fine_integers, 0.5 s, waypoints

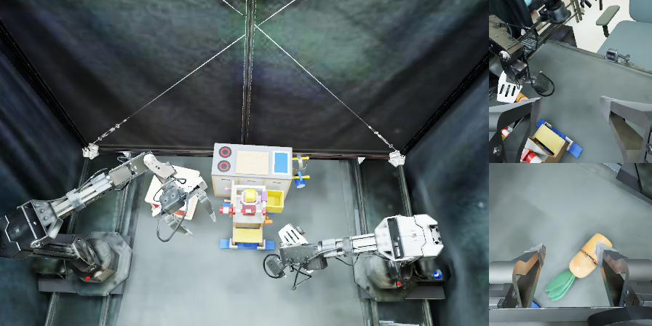R 70 -216 102, 36 -43 -83, -81 -59 -5, 56. L 47 110 336, -61 -58 -54, -56 80 -22, 61. Camera -214 14 1245, 44 -1 -90, 2 -100 2
7012,-21557,10169,24926,-12873,7988,5624,4652,10959,33623,5303,-21359,5907,6110

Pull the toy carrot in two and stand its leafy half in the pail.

5640,-16971,8828,21819,-19389,4243,5682,1816,6857,41930,6669,-16283,7571,6124
